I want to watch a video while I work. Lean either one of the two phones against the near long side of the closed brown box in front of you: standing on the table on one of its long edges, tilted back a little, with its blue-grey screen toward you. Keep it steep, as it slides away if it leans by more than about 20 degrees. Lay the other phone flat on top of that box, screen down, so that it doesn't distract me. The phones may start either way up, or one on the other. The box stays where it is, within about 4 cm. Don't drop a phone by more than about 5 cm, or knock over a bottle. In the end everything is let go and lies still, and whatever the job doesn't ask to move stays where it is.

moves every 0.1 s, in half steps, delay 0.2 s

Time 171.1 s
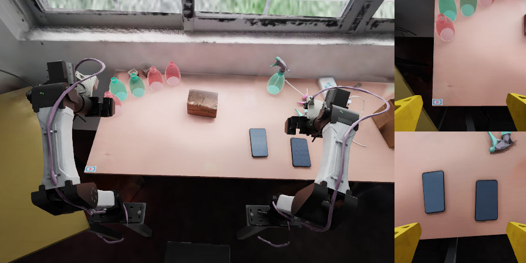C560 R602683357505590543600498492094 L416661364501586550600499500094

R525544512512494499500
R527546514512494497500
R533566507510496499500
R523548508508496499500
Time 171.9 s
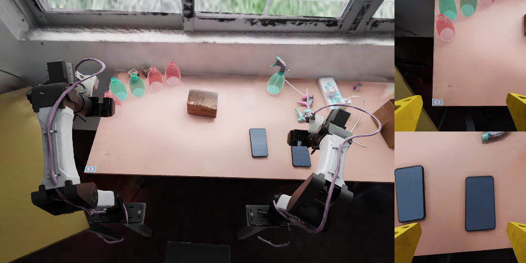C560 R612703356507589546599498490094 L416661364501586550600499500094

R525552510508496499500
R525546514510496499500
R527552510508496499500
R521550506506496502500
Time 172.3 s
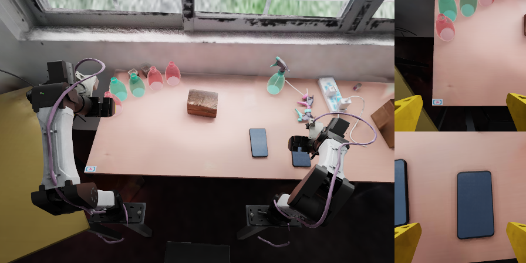C560 R616712356507588546599498489094 L416661364501586550600499500094

R517538509506496500500
R513530509506496500500
R509526507506496500500
R506524504504496502500
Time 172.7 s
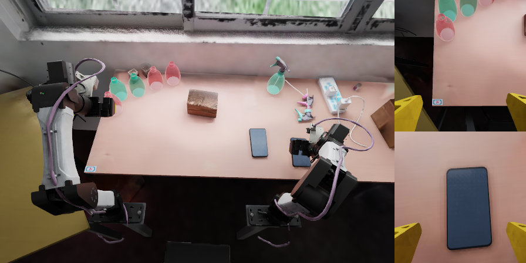C560 R621721356508588547599498488094 L416661364501586550600499500094

R504522502
R502522502
R500522500
R500522498
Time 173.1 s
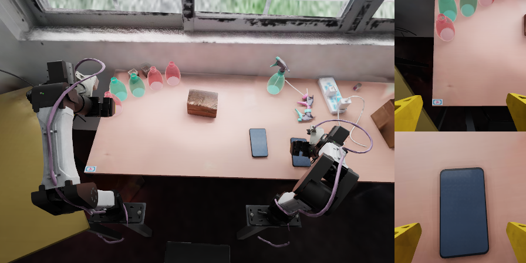C560 R623723357509587549599497488094 L416661364501586550600499500094

R498518498
R496512498
R492510497
R492508497
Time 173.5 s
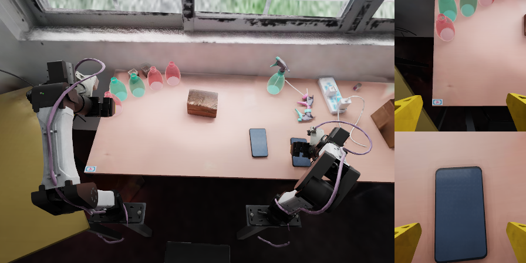C560 R624725357509587549599496488094 L416661364501586550600499500094

R490510497
R490510497
R492508497
R494506496
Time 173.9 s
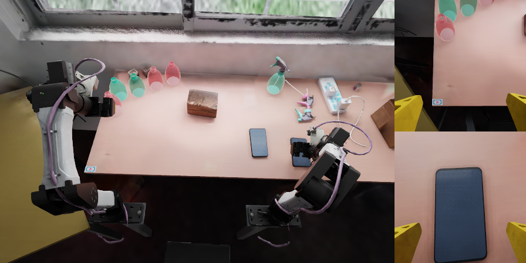C560 R624726357509586550599497489094 L416661364501586550600499500094

hold
hold
hold
hold
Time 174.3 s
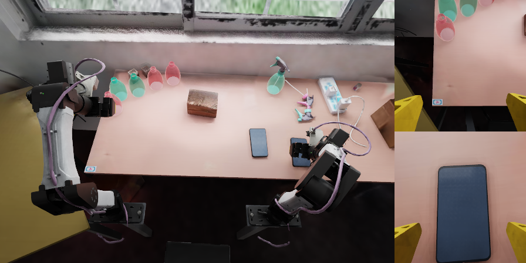C560 R623727357507587550599498489094 L416661364501586550600499500094

hold
R500516506
R501530512
R501530512
R503526514
R503518518
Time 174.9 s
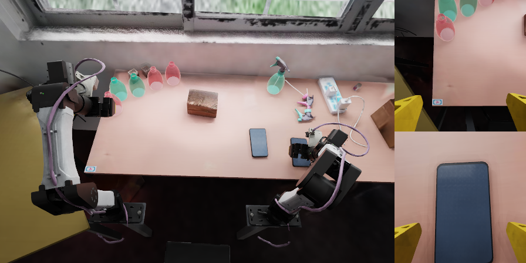C560 R623730357506587549599499490094 L416661364501586550600499500094

R504518520
R501518516
R503514516
R503512514
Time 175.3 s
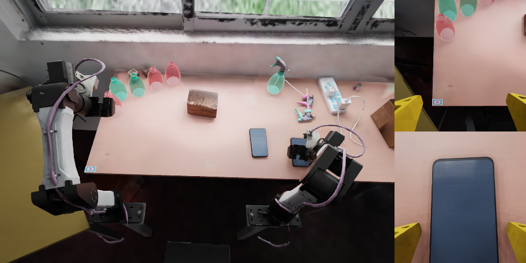C560 R623734358505587549600499490094 L416661364501586550600499500094

R503514514
R501516512
R501510510
R503504508
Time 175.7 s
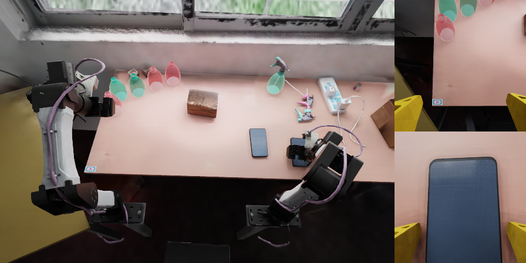C560 R623736359505587549600499490094 L416661364501586550600499500094

R500504502
R498504502
R498504502498504500460
R498504502498504500460
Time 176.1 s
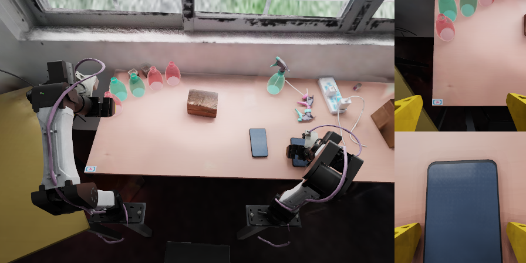C560 R624737360506586550600499490094 L416661364501586550600499500094

R500504500498504500460
R500504498498502500460
R500504498498502500460
R500504498
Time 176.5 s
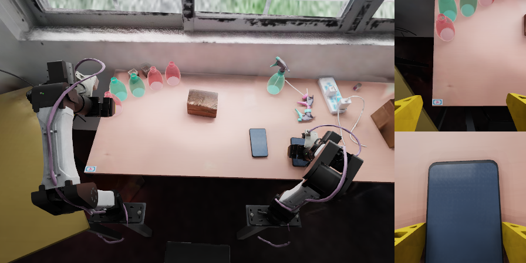C560 R624737360506586550599499490079 L416661364501586550600499500094

R500504498
R500504498
R500504498
R500504498
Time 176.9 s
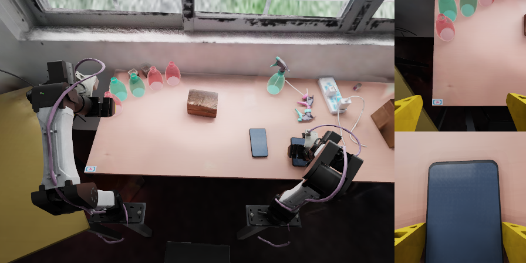C560 R624737360507586550599499489079 L416661364501586550600499500094

R500504498
R500504498
R500504498
R500478498 L516502501503500492500
R500452500500500500490 L530506504505500484500
R480428504503502508490 L550508504510500473500
R463408509509504515490 L567504505515502467500
R457400519515506517490 L569498507517502467500
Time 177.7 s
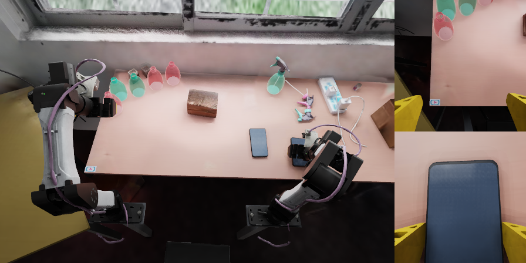C560 R623736360506587548599500488079 L417663364503587550600496501094

R444406529520508524490 L573494510517500463500
R428418532523510532490 L577494514517500459500
R430432530523508534490 L569496513515500463500
R424432528523510536490 L571494512515502461500
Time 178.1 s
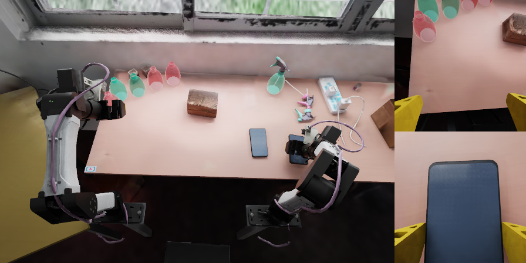C560 R616727360500587549598508485079 L427665364516582554598481500094

R420432526525510538490 L575492514515502459500
R424438524523508536490 L569490513513504461500
R420436524525510538490 L571490512511506459500
R418436525525512540490 L573488512509506457500
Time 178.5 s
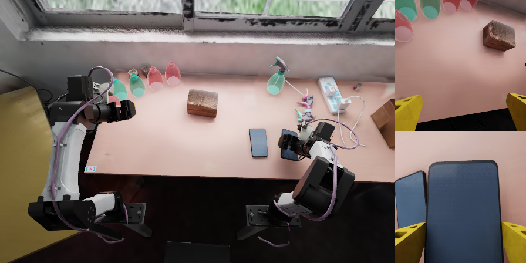C560 R604722362490583554595524481079 L437667365531576557593464498094

R426436526525510536490 L571490508509506459500
R424430532527510538490 L573488508507508459500
R425424536529512538490 L575486510507510457500
R430428534529510534490 L569484511505510461500
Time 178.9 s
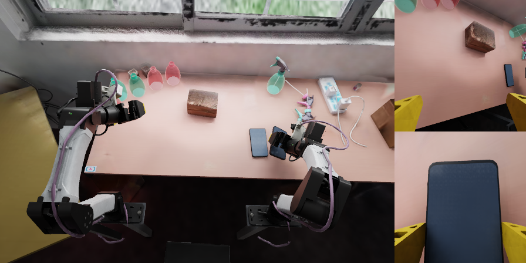C560 R592718363479579558588541476079 L446669366545569557585448496094

R426422534531510538490 L573486508503512460500
R427420538533512539490 L575486508501514460500
R431422536533510535490 L571488506501514462500
R429416538533510537490 L571488506499516462500
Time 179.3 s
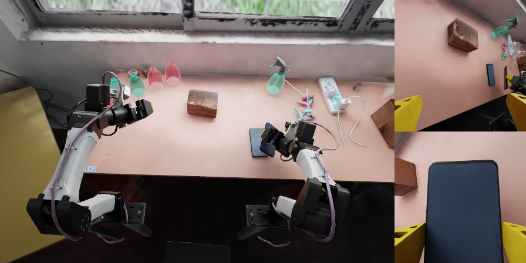C560 R580714365470572563578556473079 L456671367558560554575434494094

R427410540535512539490 L573492508495516460500
R435412539535512535490 L569494509495516464500
R435408539535514535490 L571494506493518464500
R435404543537518537490 L573492506493520464500
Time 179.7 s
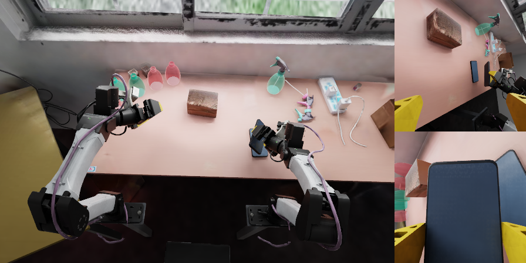C560 R567711366461563568566570473079 L466672368571551549562422492094

R441404543537516535490 L567490505493520466500
R439400543539518537490 L569492505489522467500
R439394545539520539490 L573492504489524467500
R443396543539518537490 L566492503490524471500
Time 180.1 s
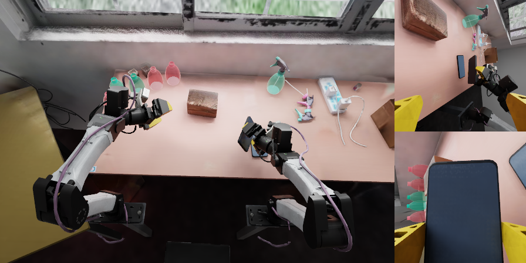C560 R555707368456554572553580472079 L475673369581543540549413493094

R441394543539520541490 L568494499488526471500
R439394543540522543490 L568492499487526469500
R445396539537520541490 L562492497490524473500
R443388539540522545490 L552492496490522477500
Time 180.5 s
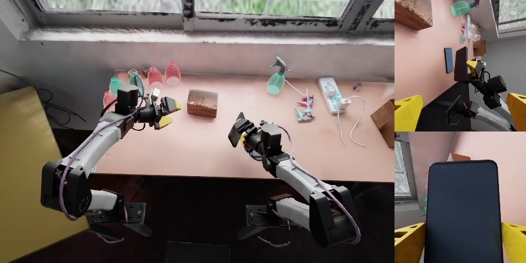C560 R544703370453543577539588475079 L485675370590534528537407495094

R443382539542524549490 L544490495492520479500
R447384536540522547490 L536488495497516482500
R443378537540522549490 L526488494499512486500
R441366541543524555490 L515490493501508492500
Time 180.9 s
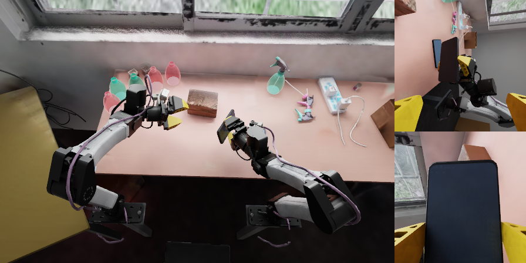C560 R532700372453533582525594476079 L492676370595526519527404499094

R457366538542520547490 L509492493502506494500
R467364535542518545490 L507496493500506496500
R472364532540520545490 L507498493500506496500
R462370531538518545490 L506500494500506498500
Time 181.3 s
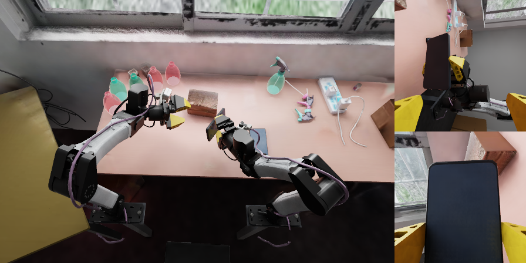C560 R522698374454524586512597480079 L494674371596523517524403498094

R456378526536514543490 L506502496
R466382523533514541490 L504502496
R478386522531514540490
R481390520531512536490
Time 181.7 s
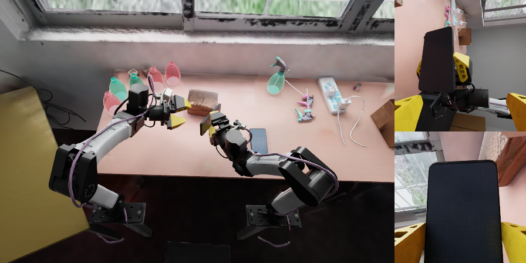C560 R516693377457513589500599485079 L494674370596522515523403498094

R485396515529510534490
R487402513527508532490
R487404511526508530490
R487406513526506530490
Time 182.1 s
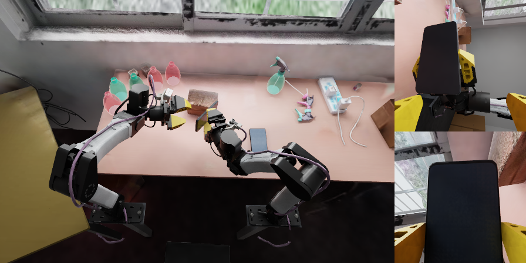C560 R512690378460507592492599490079 L495674370597522514522403498094

R487406511524506528490
R493410511524504526490
R497412508522504522490
R499416508522504520490
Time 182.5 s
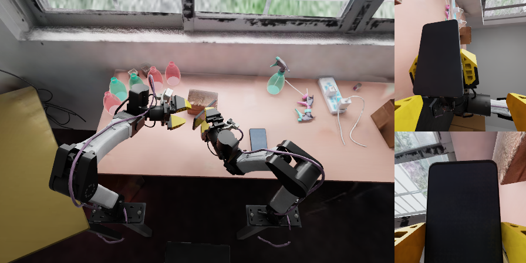C560 R510688379462503592488599492079 L495674370597522514522403498094

R498420506520504520490
R498422506520502520490
R498422506520502519490
R500428504519502517490
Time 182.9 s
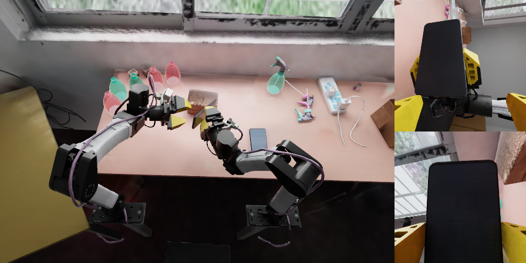C560 R510687379463501593486599493079 L495674370597522514522403498094

R502446502515502513490
R504464500511500507490
R504480498506500504490
R502488498
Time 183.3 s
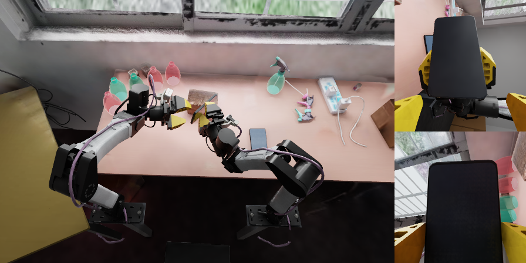C560 R509679380464493593479598500079 L495674370597522514522403498094

R502492498
R502496500
hold
hold
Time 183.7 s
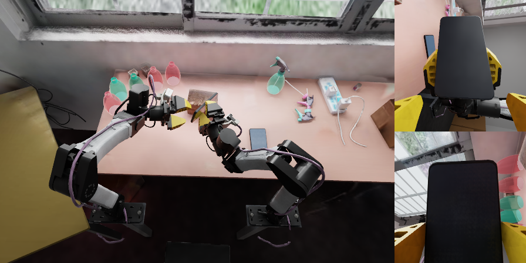C560 R509677380464490593478597502079 L495674369596522514523403498094

R500504500
R500504500
R500504500
R500504500
R500504500
R500504500
R500504500
R500504500
R500504500
R500504500
R500504500 L515500507
R500504500 L529502512500502502500
L529502514
L527504514
L523506512
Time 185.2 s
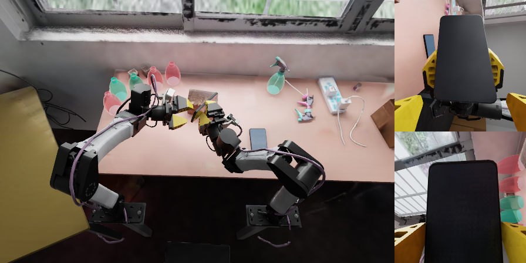C560 R509677380464490593478598502079 L497674370597523513523403498094

L525504510
L523502510
L517498511
L517498513
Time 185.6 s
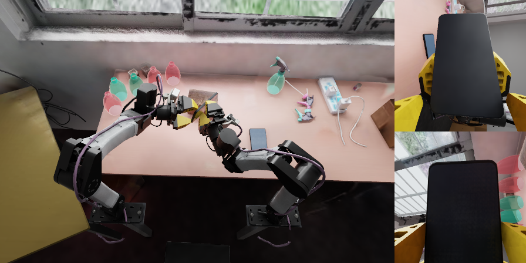C560 R509677380464490593478598502079 L501676370596524512524403498094

L519498513
L521500510
L515498509
L509496509
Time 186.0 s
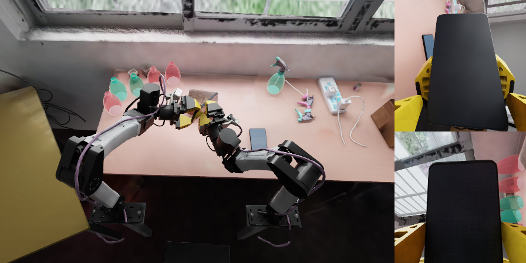C560 R509677380464490593478598502079 L503676371596524512524403498094

L505494510
L505496510
L505496508500498498460
L503498508500498498460
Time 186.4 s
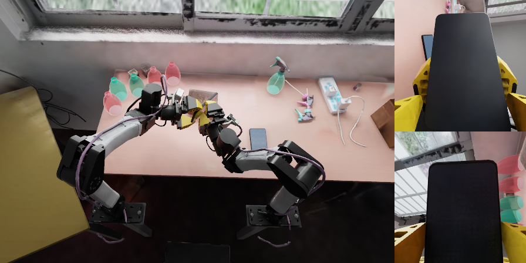C560 R509677380464490593478598502079 L504676371596524513524403498094

L502498506500498498460
L502498506500498498460
L502496506500498498460
L502496504
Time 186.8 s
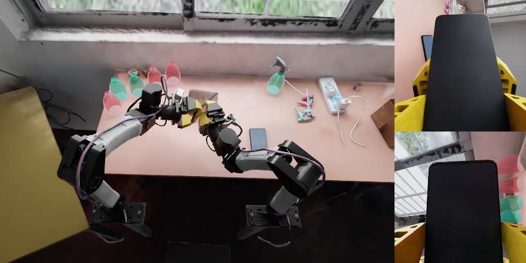C560 R509677380464490593478598502079 L504677371596524513524403498081

L500496502
L500496502
L500496502
L500496502
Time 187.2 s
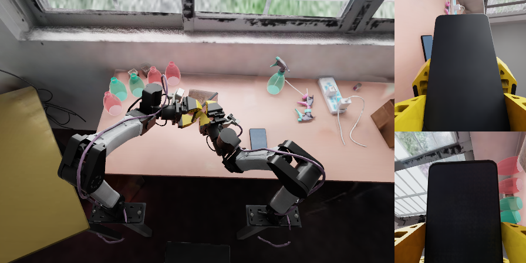C560 R510677380465491593479598502079 L505677372596523513524403498081

L500496502
L500496502
L500496502
L500496502
L500496502
hold
R498500498500498500516
R498500498500498500516
R498500498500498500514
R498510500 L500498494506506500490
R498514502496500494500 L499500492508506501490
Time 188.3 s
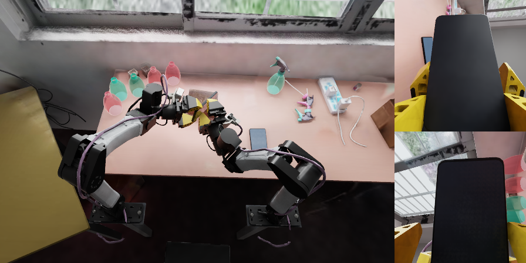C560 R510676380465488593476597503093 L505676373596523515523403502081

R498514502496500494500 L499500492508506501490
R508518479496500494500 L498508502513510507490
R519522458496502494500 L499516512517512511490
R538534443493498483500 L498526528525516516490
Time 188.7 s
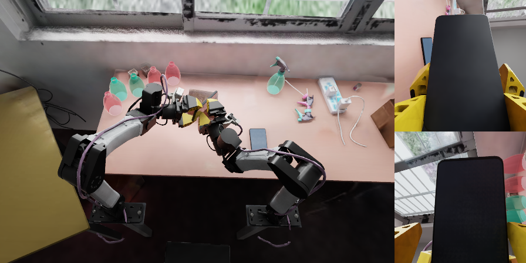C560 R510675380464488593476597504093 L505676373596523515523403500081

R554540446490498473500 L495536539530518522490
R550536468492500475500 L492530529524516518490
R545548488489496463500 L490532531528518520490
R544568504484492451500 L490536531530520524490
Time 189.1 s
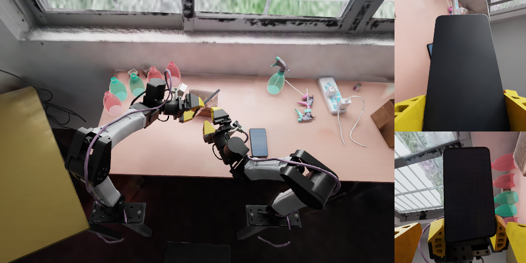C560 R514677371461490592479598501093 L506678377595528513529405489081

R555582508481490439500 L491540543534522527490
R554584504479486435500 L488546545536524529490
R548590500477482434500 L483552543537522531490
R548598498474482432500 L481554544537522531490
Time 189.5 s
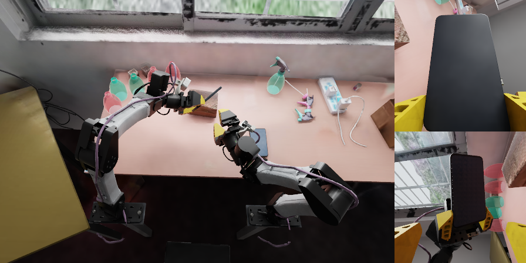C560 R523679370458499591495600498093 L506682386593536510538413468081

R550602494472480430500 L481554544537522533490
R550602492472480432500 L483552543537522533490
R552596492473480434500 L481552544535522533490
R552586494475478436500 L481552544535522533490
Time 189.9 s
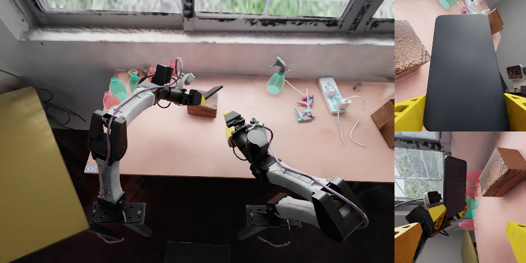C560 R532687371455518587522597491093 L506688396588547510545428447081

R554576496477478438500 L480554546535522533490
R556564496479478439500 L480554546535522533490
R556562494479478439500 L480554546533522533490
R557562491479478439500 L480552546533520533490
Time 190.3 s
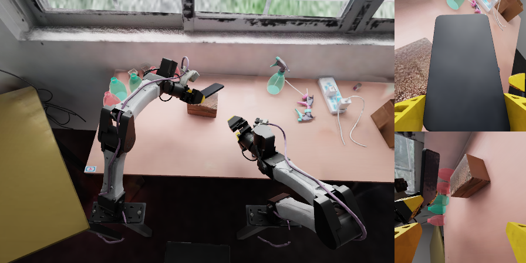C560 R541698370457540581549586484093 L506694405581557513548448429081

R559564491479478439500 L480550546533520533490
R562570493477480440500 L477552544533520533490
R564572493477480440500 L478550546533520533490
R566568493477480440500 L480552546531520534490
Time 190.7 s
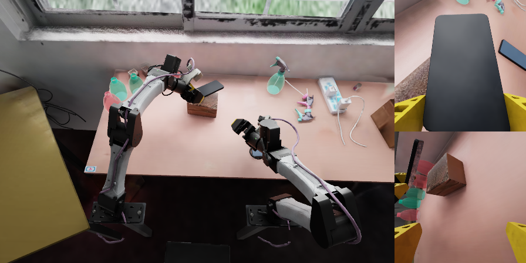C560 R549705370463556574570569483093 L505700415574565519546472416081

R568564493477480440500 L481546536524516528490
R570560492479480441500 L482540526518514525490
R574560494479482439500 L483530507507510517490
R574556494479484443500 L486520499501506512490
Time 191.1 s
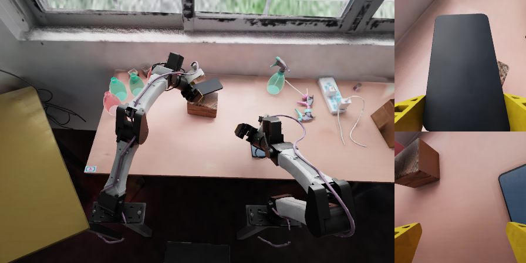C560 R557713370472571565587547485093 L504705424567570526541495409081

R560544495482488453500 L487516491496502506490
R554536496485490459500 L489514489494502504490
R548532496487492463500 L491514489492500503490
R548530496487494467500 L493512489492500503490
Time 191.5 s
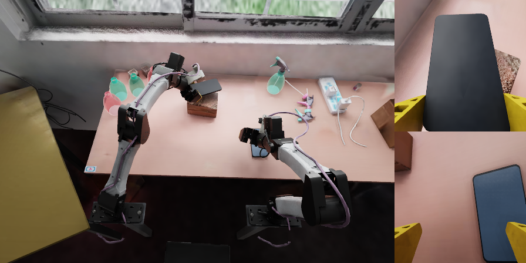C560 R565720370484580558596526490093 L504707425564572527538502407081

R546528496488496471500 L493512489492500503490
R540524497488498475500 L493510491492500501490
R536522497488498477500 L496508494
R536522497488498477500 L496506496
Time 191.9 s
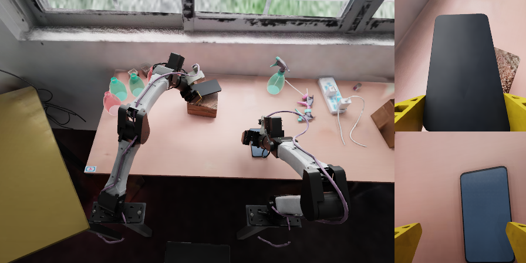C560 R570723369492583556599514494093 L503708425563573526537501407081

R536522497488498477500 L498504498
R536522497488500479500
R530518496489500483500 L504502498
R524514496491502487500 L504502498
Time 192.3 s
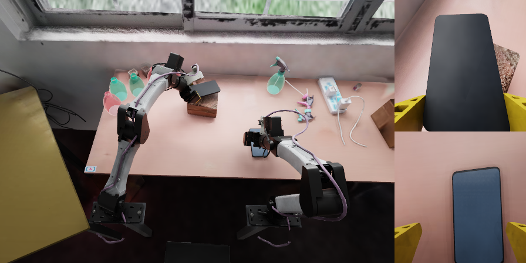C560 R572725369496584554600507496093 L502708424563574525538500407081

R522512496491502491500 L504502498
R520510496491502493500 L504502498
R518510497491504493500
R516510495491504493500
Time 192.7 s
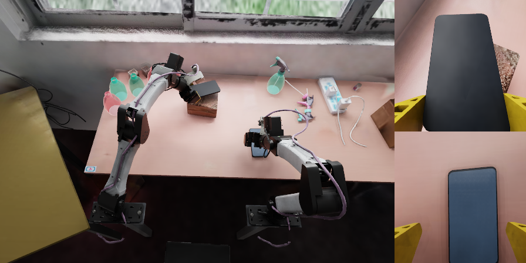C560 R573725370499585553600503497093 L502708424563574525538500407081

R514510495494502494500
R511508493496502496500
R508506495
R502504498
